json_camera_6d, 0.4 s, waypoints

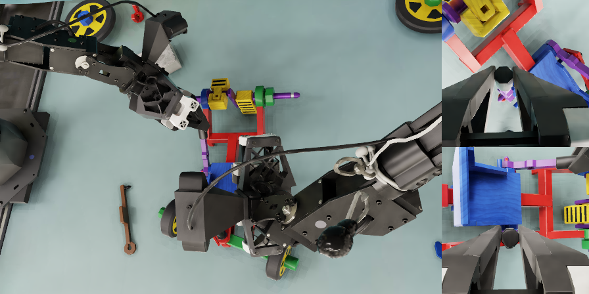R 31 50 637, -27 -12 96, -4 -99 -14, 13. L -37 -37 714, 69 41 60, 53 29 -80, 13. Camera 707, -27 -36 -89
{"right": {"position": [0.031, 0.050, 0.637], "rotation": [-0.963, 0.074, -0.258, -0.039, -0.990, -0.138], "gripper": 0.013}, "left": {"position": [-0.037, -0.037, 0.714], "rotation": [0.502, -0.865, 0.014, 0.527, 0.293, -0.798], "gripper": 0.013}}

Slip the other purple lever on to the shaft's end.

{"right": {"position": [0.032, 0.051, 0.637], "rotation": [-0.962, 0.075, -0.263, -0.040, -0.990, -0.136], "gripper": 0.000}, "left": {"position": [-0.047, -0.009, 0.682], "rotation": [0.397, -0.830, -0.392, 0.571, 0.557, -0.602], "gripper": 0.000}}
